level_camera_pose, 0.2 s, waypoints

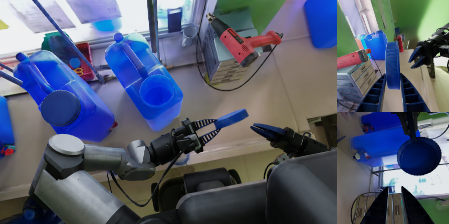R 328 746 122, -90 7 43, 0 -98 17, 24. L 161 680 113, 91 0 42, 41 18 -89, 26. Camera 1022, 0 97 23, 100 0 0
R582687280410507543500402517024 L540670278591500542541518411026

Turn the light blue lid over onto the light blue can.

R583687283411502546516407534024 L530660279590501544540542418000
